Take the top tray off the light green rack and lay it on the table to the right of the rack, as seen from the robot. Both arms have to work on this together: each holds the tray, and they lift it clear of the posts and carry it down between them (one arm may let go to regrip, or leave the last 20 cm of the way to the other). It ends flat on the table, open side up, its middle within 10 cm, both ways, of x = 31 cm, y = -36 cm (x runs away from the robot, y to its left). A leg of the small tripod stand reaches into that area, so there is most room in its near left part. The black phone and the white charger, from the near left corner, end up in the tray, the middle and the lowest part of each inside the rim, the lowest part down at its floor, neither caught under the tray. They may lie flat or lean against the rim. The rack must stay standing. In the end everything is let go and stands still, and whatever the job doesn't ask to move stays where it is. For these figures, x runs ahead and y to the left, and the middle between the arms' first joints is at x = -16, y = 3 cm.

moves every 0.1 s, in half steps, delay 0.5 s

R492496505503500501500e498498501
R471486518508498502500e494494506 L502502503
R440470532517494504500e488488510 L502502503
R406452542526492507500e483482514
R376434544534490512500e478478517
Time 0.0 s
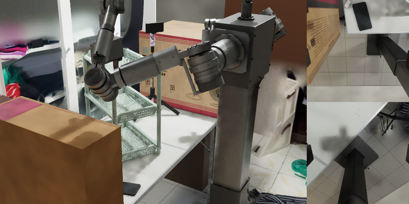C522 R574678791500600499598500522080e582657738 L454626627502600500555499584080e449606572

R353418538539488516500e475474521
R334406526540486517500e472468523
R325400508539486520500e470464527
R319398488537486524500e470462527
R324402471533488526500e471460528
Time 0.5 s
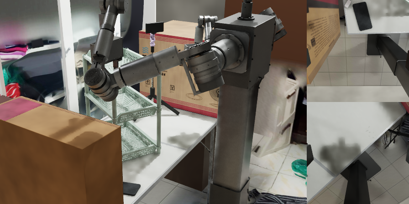C522 R554669798493598517596502528080e578654739 L454626627502600500555499584080e449606572

R336414456530488524500e472460527
R350430449524490523500e475460528
R368448447519492521500e477460527
R391464453515494516500e480464525
R414476463511498514500e482466524
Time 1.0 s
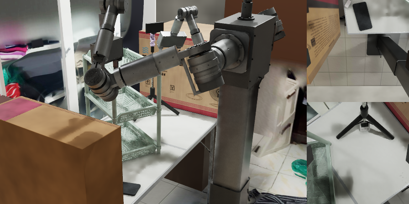C522 R507644797469584545591511541080e572646744 L454626627502600500555499584080e449606572

R433484474508500512500e487470520
R454492487505500508500e489478516
R476496496e495486510
R494498506e497492507
R501498509
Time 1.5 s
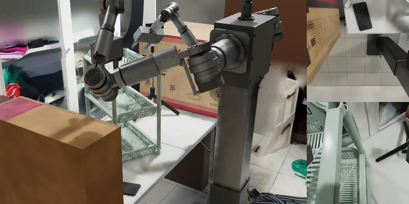C522 R476632782452570553584521549080e567638749 L454626627502600500555499584080e449606572

R504500509
R504500509
R502500511
R501500509
R503500508
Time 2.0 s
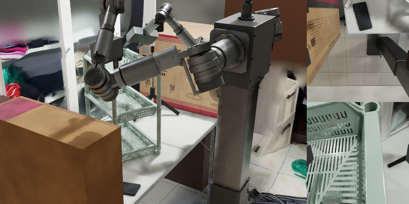C522 R467631778448566554583524551080e565634751 L454626627502600500555499584080e449606572

R503500508
R503500508
R504500509
R502500511
R502500511
R504500509
R504500509
R503500508
R501500509
R501500509
R504500509
R504500509
R503500508
R503500508
R504500509
R502498506
R500500504
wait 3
L500502504e499502503
L503504515501494502500e500504512
L506506527500488504500e502508525
L511510543502482506500e503512538
L517512556504478507500e505516549
L522514567506476506500e507518559
L528514577507472507500e511520569
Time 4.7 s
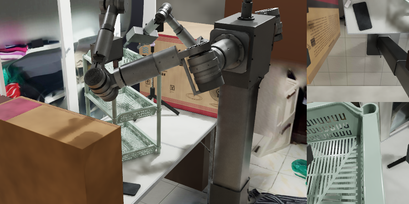C522 R467631779448566555583524550080e565634752 L453626628502600500553499585080e449606574

L534512585510468508500e515520576
L542510592514468507500e520520580
L549506595516466506500e525520584
L555502596518466505500e530518588
L560498597521466503500e535518587
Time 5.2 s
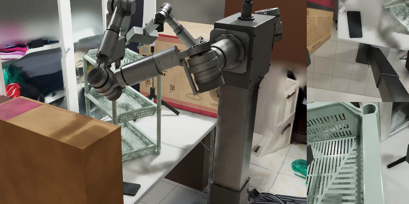C522 R467631779448565555583524550080e565634752 L457629642495600504531498595080e451609587

L568494594524466501500e539516582
L571488592526468500500e542512580
L572484587525470498500e543510577
L573482577526472495500e544508572
L570480569525476494500e543506563
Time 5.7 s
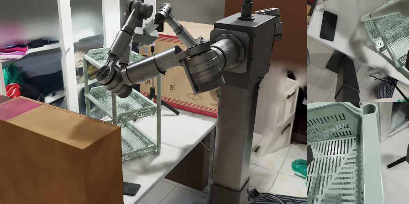C522 R467631779448565555583524550080e565634752 L467630664486598515500485599080e456613605

L567478559522480493500e540504555
L560478549519482493500e538502547
L549482540516486492500e531502537
L537486528513490494500e522502526
L521492515508494497500e514502515
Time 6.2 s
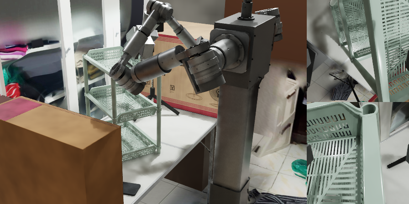C522 R467631779448565555583524550080e565634752 L485626687479592534467461586080e467616625

L509496506e506500506
hold
hold
hold
hold
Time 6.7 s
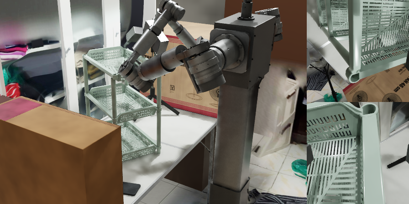C522 R467631779448565555583524550080e565634752 L495622696479588543454452575080e473617633

R500506504502500499495 L498512504500500500495
R501514509502502499495 L494522506500502500495
R501518509501502497492 L494528506500502500492
R501518509501500497492 L492528505500500500492
R501516509501500497492 L493526507499500503492e509528496
R503516508502502496492 L494524506499500503492e512528500
R502514506503502498495e502508489 L499522506
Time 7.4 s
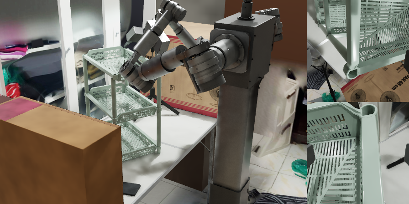C522 R467631780448565556583523550075e565634752 L496623698480587544455452575076e474618634

R500512504e502510489 L498518504
R501514502 L495516503
R501510502 L497512502
R499508506499500498495 L497512502500500500495e510518501
R494508506499500498495 L498512504500502500495e511520502
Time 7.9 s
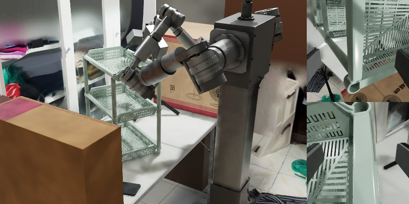C522 R467635783451565559585520549060e566635752 L494629699479587544456451575061e475624632

R494508506500500500492 L500512504499502498492
R496508505500500500492 L499510503500500500492
R496508505500500500492 L498508504500500500492
R496506505500500500494 L498508504500500500493
R498506504 L498508504
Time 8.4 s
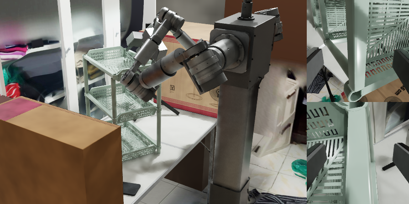C522 R467638783451566558585519549055e566637752 L493633700478587544457451576056e475627631

R498506504 L499508503
R498506504 L500506500
R498506501 L498506501e509512503
R498504501e500502488 L499506503e510512505
R498504501 L502506503
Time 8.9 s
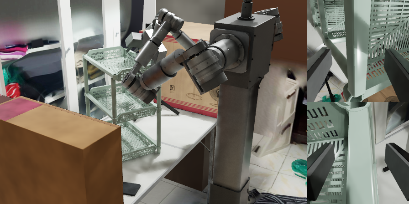C522 R466639784451565558585520549042e566637752 L493634702479587545456451575043e476629630

R498506501 L498504501
R497504502 L498504501
R497504502 L498506501
R498504501 L501506502
R498504501 L501506502
